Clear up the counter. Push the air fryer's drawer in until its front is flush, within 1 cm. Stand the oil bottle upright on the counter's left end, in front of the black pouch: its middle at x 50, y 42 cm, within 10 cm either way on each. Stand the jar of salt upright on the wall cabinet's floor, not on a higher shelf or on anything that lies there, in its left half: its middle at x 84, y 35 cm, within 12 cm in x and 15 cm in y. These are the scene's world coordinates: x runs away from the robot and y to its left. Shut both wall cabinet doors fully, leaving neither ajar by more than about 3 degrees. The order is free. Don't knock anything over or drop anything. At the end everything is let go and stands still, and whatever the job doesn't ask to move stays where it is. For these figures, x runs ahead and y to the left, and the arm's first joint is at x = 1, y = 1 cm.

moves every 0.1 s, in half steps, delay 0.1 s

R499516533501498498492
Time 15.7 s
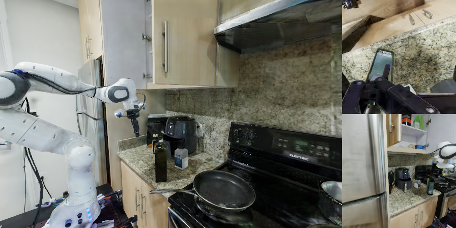C508 R447561469511599506465498594088e354492379

R499534564501496496492
R496560611502496494482
R494580648502496494489
R492592670501496496479
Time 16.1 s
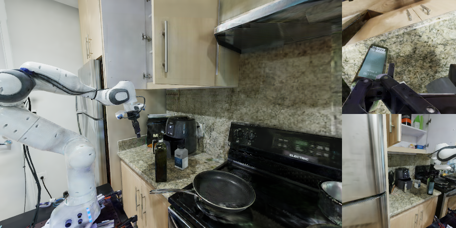C508 R447566480516598508462499593068e359488384

R494598679501496498488
R494596687502496501477
R497594690502496501487
R505592690502496499476
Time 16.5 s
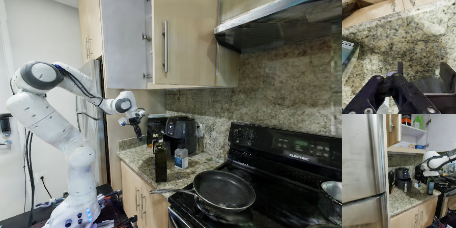C508 R444581503520598510458500591047e372480400

R509592691501496496485
R513590684502496499478
R516588681504496499485
R535580651505498504490
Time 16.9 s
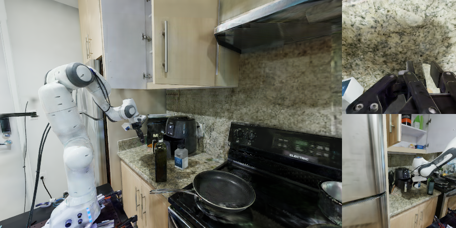C508 R444593527525596510454503589022e391478420

R552572625505500505500
R567556587505500505500
R572542562
R569524536503498503500
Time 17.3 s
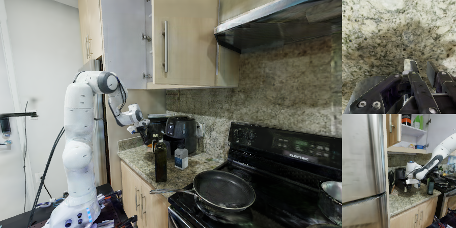C508 R451603539523597511453501588020e410481431

R562510517504494501500
R556500507502490499500
R556494501502486499500
R555494497501486498500
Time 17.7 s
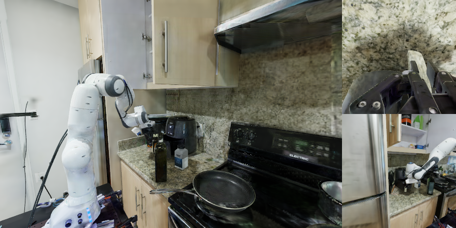C508 R459605540522597512451500587020e417483433

R557494495502486499500
R562496494502486499500
R564496493502486501500
R562498492502486501500
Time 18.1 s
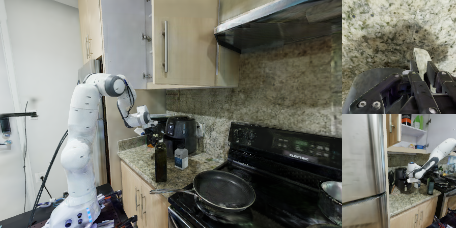C508 R465604538522597513446501584020e418483432

R564498493501486502500
R566498494503488503500
R566498495503488503500
R563498505504490501500
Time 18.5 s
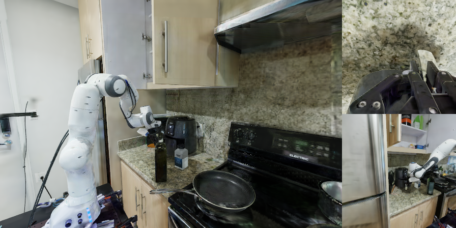C508 R472604536521597514441502581020e420484432

R559498512504492501500
R552496523504496501500
R548496528
R541498530
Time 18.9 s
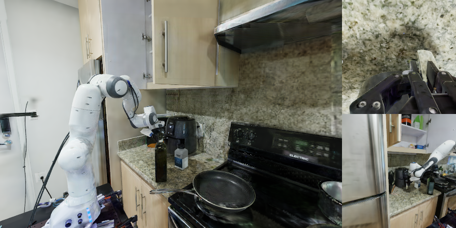C508 R478604536521597515439501580020e423485432

R538498529
R536498527
R535496524
R530496521
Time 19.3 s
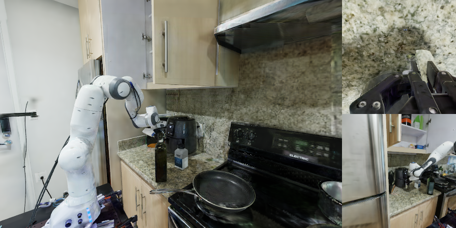C508 R481604538520597516440499580020e426486433

R525496515
R522496512
R520496510
R518496509
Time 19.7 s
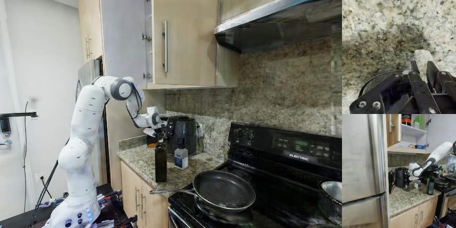C508 R482604539520597517440499580020e427487433

R518496509
R519496507
R517498507
R517498507
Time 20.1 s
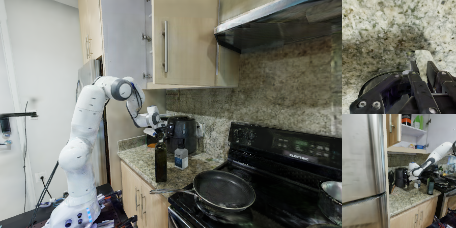C508 R482604539520597515439500579020e427487433

R517498507
R506496502
R493494496501502498500
R485488496501506498522
R478482498501510498522
R477476502501514498540
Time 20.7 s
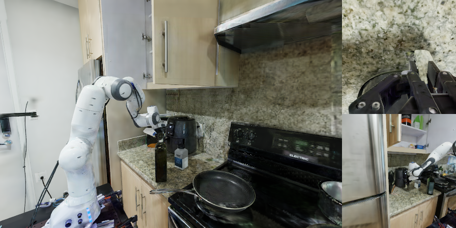C508 R481604540520597516439500579032e426487433

R479470502501518498530
R493472509498516499529
R507476512498512499520
R521482514498510499508
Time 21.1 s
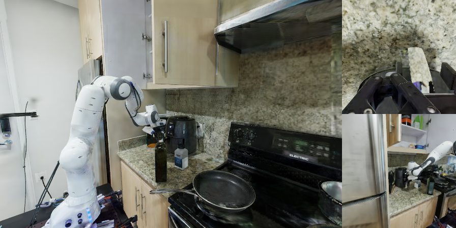C508 R480601542521596515442500582068e425487434

R526490518498508499500
R521500514499508502480
R512504510499506502484
R505506504498504501460
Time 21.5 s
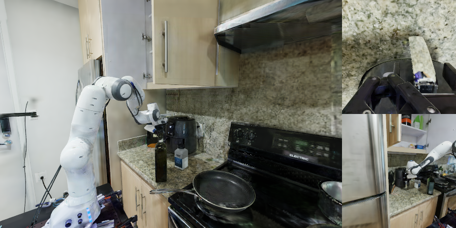C508 R484599545522596515444499583054e427488435

R500504500498504501460
R496502499498504499460
R495500496498504499460
R495500496498504499465
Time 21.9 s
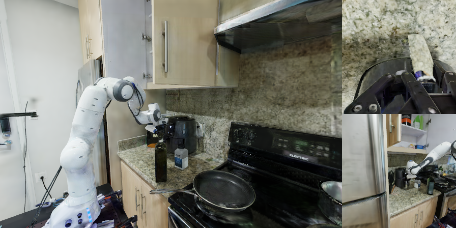C508 R485599545521596515444499583032e428488436

R497502495498504499468
R497502495498502499468
R497502495498502499468
R500502494
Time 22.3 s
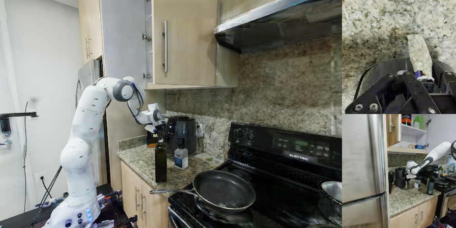C508 R484599545522596515445499584032e428488436

R500502494
R500502494
R500502494
R508502488498494499490
R514500481498488499490
R522500475498482499490
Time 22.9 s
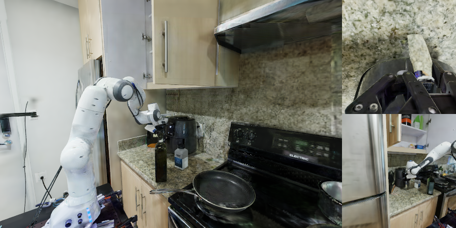C508 R484599545522596515445499584032e428488436

R529500471498478499490
R528502473499480502490
R532502474499480502490
R532502476501484502490
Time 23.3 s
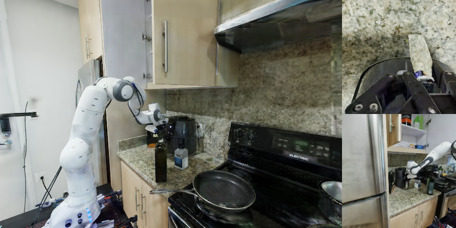C508 R486599544521597515440501580032e428488435

R533502480502488501490
R530500481502490501490
R530502483502492501490
R530502483502492501530
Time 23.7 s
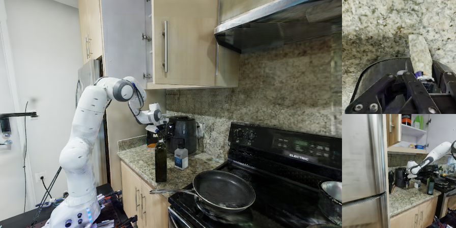C508 R486599544521597515438501579032e428488435

R530500483504492501530
R530500483504492501530
R524500488504494501523
R518498495506496502514
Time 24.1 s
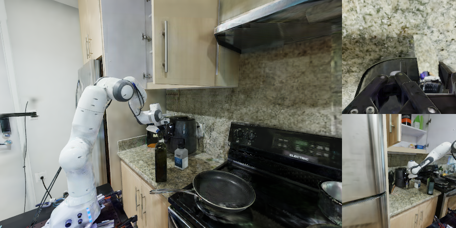C508 R488600541521597514437502578057e429488434

R510496503506496502505
R502494509506496502500
R495496511506498502500
R493496510
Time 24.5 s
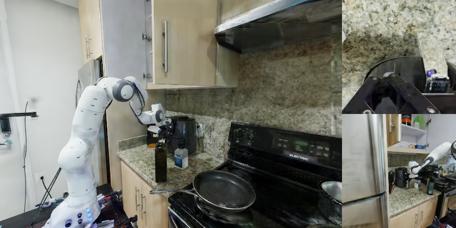C508 R491600540520597515436501577063e429488433

R489498509
R488500507
R486502504
R489502503
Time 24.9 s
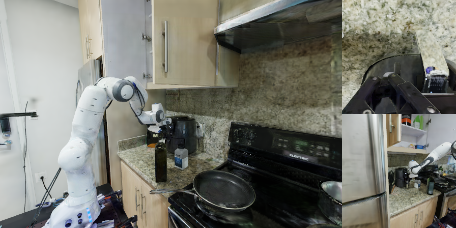C508 R490599541520597517436500577063e429488433

R493502502
hold
hold
hold
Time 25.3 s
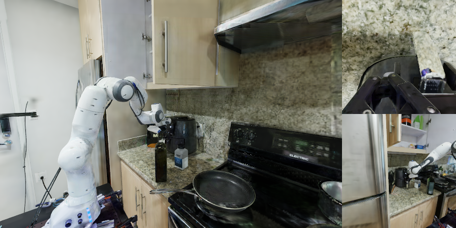C508 R489600541520597517436500577063e429488433

R476486481500500500510
R450474463500500500510
R423450433500502494523
R406426405500506485514
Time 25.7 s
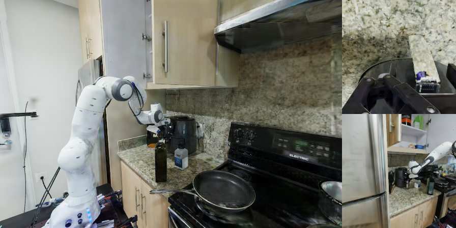C508 R484598540517597518436497577074e423485431

R427412390503516468514
R454404381505524454500
R481406381509534444500
R495410384510538441500
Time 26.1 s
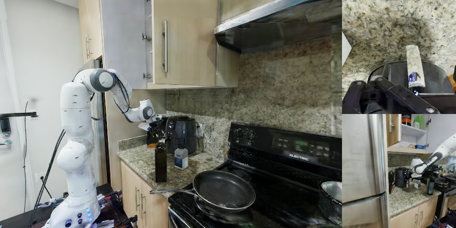C508 R475586530532592520442503581088e401479424

R507420394511540439500
R511426401513540437500
R520440412513540437500
R529450419513538437500
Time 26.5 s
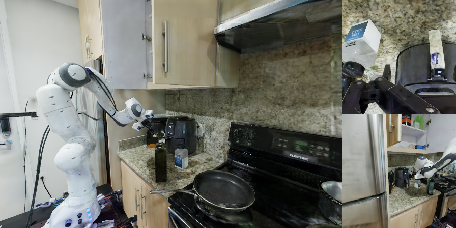C508 R474576518559579518459510591088e376480421

R539466428513538437500
R547478436512538435500
R559494446512538435500
R567506454512538433500
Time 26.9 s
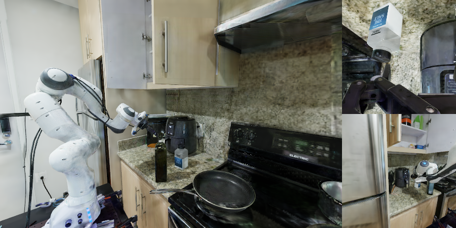C508 R479575510579560510480511597088e354492430

R575518463513538431500
R581526471511536430500
R581526479511534432500
R577524492511530432500
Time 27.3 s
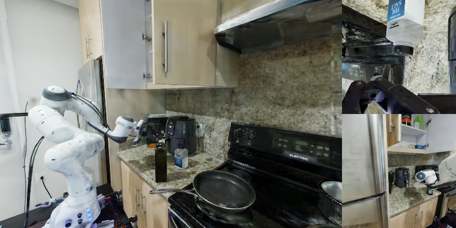C508 R488582503593537495502508600088e340515449

R565514504510524443500
R554506509508520448500
R535494516506512464500
R519486520505506476500
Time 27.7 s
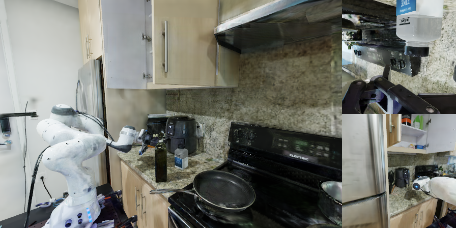C508 R496587501598516486514503599088e336538461

R509484519504504485500
R503486518505504491500
R500490515504504495500
R500494515504502495500
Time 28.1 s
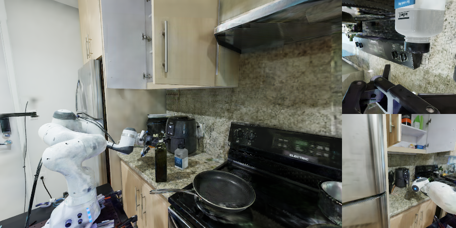C508 R497586502598512485515502599088e336544462

R501496513
R502500509
hold
hold
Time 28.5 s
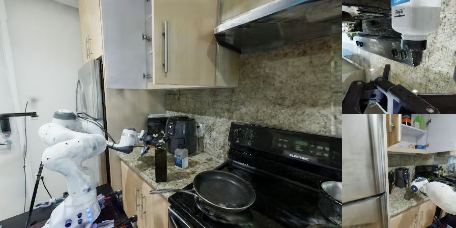C508 R497585503598511485515500599088e336544462

hold
hold
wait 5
R531512492
R566526487
